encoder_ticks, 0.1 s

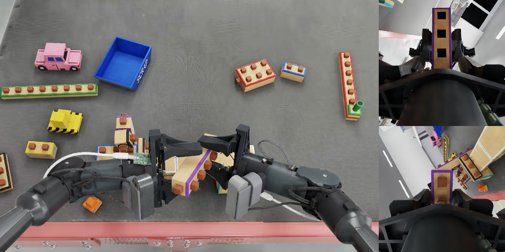R joints 10 70 -33 -79 -48 -7, 270 -67 198, 46 85 -26, -51 1 -86, 31. L joints -26 85 -46 73 -58 8, 234 -42 220, 12 -99 -10, 51 -2 86, 57. Camera -6 -4 840, 46 -5 -88, -4 -100 3
2163,2849,1675,1149,1500,1970,31,1758,3018,1525,2877,1390,2135,57

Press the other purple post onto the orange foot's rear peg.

2163,2849,1675,1149,1500,1970,0,1759,3009,1528,2882,1379,2139,55
